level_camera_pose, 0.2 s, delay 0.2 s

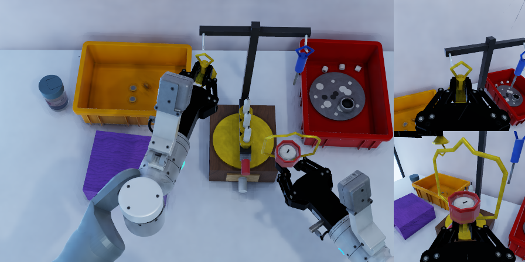R 154 861 365, -57 12 81, 82 0 57, 17. L 10 750 482, 33 10 94, 94 1 -33, 14. Camera 1056, 0 90 44, 100 0 0
R538715341443512581582500557017 L502688371533510594594501467014

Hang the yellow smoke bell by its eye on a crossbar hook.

R538715341443512581582500557000 L502688374532511594594501467000
